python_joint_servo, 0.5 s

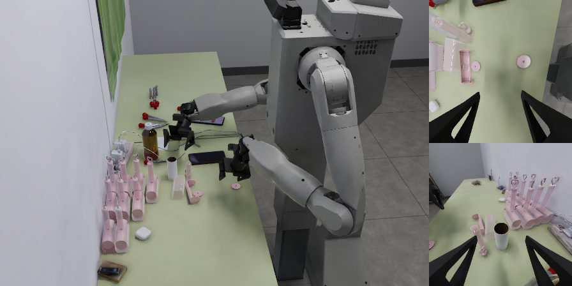R joints 5 -32 8 93 -19 -1 61, 500 -179 131, 32 92 -25, 94 -33 -3, 90. L joints -8 36 -42 -130 -51 54 63, 293 31 106, 27 -30 -91, -96 -10 -25, 76. Camera 516 1581 1347, -9 -82 -56, -99 10 0
right.servo_j([0.091, -0.557, 0.144, 1.622, -0.325, -0.017, 1.070])
right.gripper.move(0.090)
left.servo_j([-0.140, 0.621, -0.740, -2.261, -0.888, 0.935, 1.095])
left.gripper.move(0.076)

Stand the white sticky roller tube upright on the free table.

right.servo_j([-0.002, -0.558, 0.193, 1.537, -0.334, 0.042, 1.171])
right.gripper.move(0.089)
left.servo_j([0.020, 0.559, -0.894, -2.211, -1.162, 0.903, 1.435])
